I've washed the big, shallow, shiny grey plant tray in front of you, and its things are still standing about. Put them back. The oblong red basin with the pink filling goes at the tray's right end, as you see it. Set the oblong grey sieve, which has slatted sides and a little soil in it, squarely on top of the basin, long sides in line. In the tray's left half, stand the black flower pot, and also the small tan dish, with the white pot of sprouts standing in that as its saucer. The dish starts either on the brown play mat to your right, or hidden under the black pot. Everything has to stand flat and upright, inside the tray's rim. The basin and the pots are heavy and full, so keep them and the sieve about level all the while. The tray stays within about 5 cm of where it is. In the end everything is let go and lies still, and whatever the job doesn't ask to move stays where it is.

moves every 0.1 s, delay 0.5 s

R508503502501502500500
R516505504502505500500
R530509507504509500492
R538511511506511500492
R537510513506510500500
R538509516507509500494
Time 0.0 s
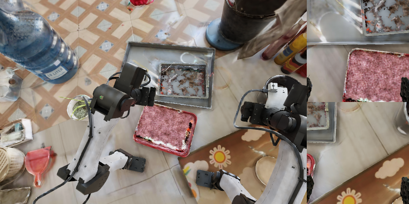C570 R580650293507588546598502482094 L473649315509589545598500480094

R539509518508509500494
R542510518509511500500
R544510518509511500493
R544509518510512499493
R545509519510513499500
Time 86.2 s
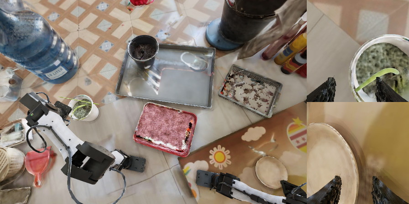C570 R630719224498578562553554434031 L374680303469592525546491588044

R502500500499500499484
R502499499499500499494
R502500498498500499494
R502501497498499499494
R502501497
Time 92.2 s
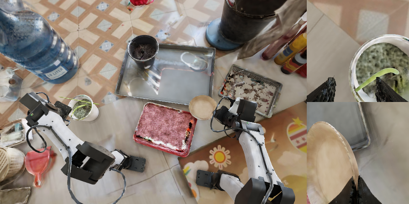C570 R557703308470579553570556457004 L374680303469592525546491588044

R469481540510500500496
R476482534510501500496
R478481535510502501496
R475480537510502501496
R467480540510501501496
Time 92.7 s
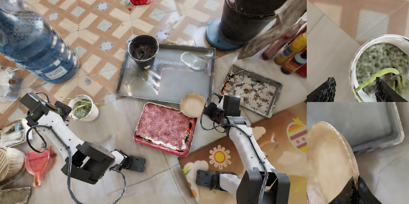C570 R545705314467580549572555459004 L374680303469592525546491588044

R473480535510501501496
R473480535509501501496
R472481536509502502496
R465481539509501502496
R472482533509501502496
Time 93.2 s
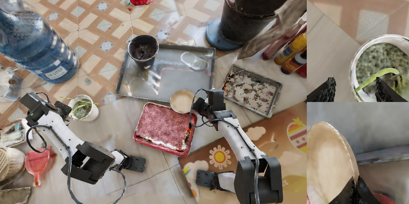C570 R531706321464580548575556463004 L374680303469592525546491588044

R472482534509501502496
R470481536509501502496
R463481538509500503496
R469482533508500503496
R470483532508501503496
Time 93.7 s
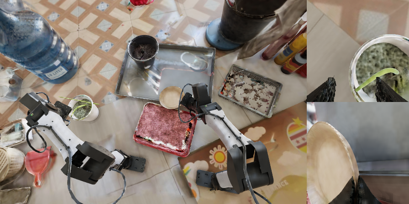C570 R517706327462580547576556467004 L374680303469592525546491588044

R469483533507501503496
R463484535507500503496
R469485529506500502496
R470487527505500502496
R470489527504500501496
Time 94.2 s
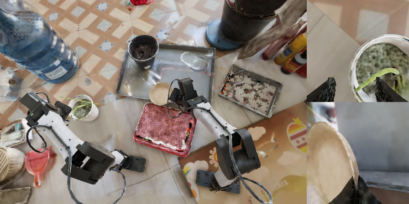C570 R505706334460579547577557471004 L374680303469592525546491588044

R465490529504500501496
R472491524504500501496
R471492522503500501496
R470492524503499501496
R469492527503499502496
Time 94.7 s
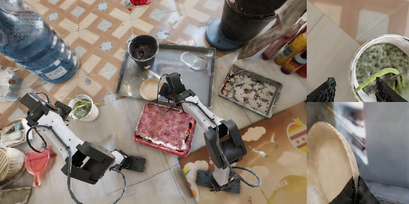C570 R490705343456576548577559476004 L374680303469592525546491588044

R469497524503499502496
R473501521
R482501517
R488504514
R492505513502502500496
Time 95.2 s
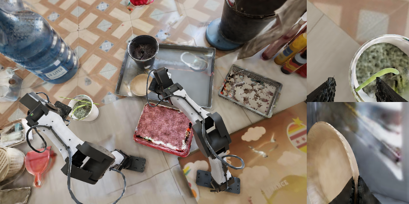C570 R476705350453575547578560481004 L374680303469592525546491588044

R493504516503503501496
R493503515503503501496
R495499513503503501496
R495496514504502502496
R496495514505502502496
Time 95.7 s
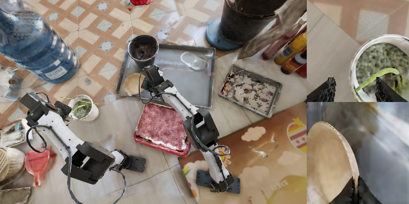C570 R468710353452576545578560482004 L374680303469592525546491588044

R496496514505502502496
R496498515505502502496
R495499515505502503496
R495495516506502503496
R494490516507502503496
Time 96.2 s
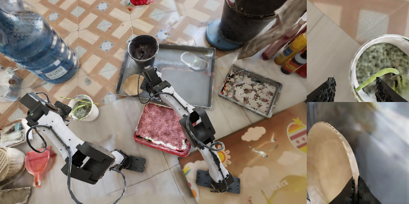C570 R467714354453577544579559481004 L374680303469592525546491588044

R495488516507502503496
R495488516507502503496
R495488516507502503496
R495488516507502503496
R495489514506502503496
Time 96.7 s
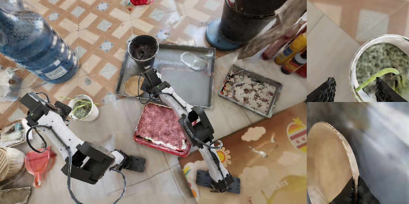C570 R467717353454578542579558480004 L374680303469592525546491588044

R497490510504501503496
R498494506502501502496
R500497503
hold
R502502500
R501502500
